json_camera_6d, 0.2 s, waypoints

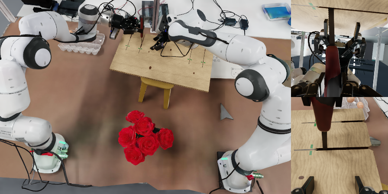R 48 -324 1206, -63 18 76, 27 -86 43, 71. L -23 -383 1115, 96 29 2, 23 -82 52, 30. Camera 1196, 2 -44 -90
{"right": {"position": [0.048, -0.324, 1.206], "rotation": [-0.732, -0.471, -0.493, 0.265, -0.863, 0.430], "gripper": 0.071}, "left": {"position": [-0.023, -0.383, 1.115], "rotation": [-0.170, 0.492, 0.854, 0.234, -0.822, 0.520], "gripper": 0.030}}

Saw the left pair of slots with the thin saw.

{"right": {"position": [0.046, -0.320, 1.220], "rotation": [-0.727, -0.469, -0.501, 0.257, -0.863, 0.434], "gripper": 0.070}, "left": {"position": [-0.026, -0.380, 1.119], "rotation": [-0.199, 0.488, 0.850, 0.249, -0.814, 0.525], "gripper": 0.000}}
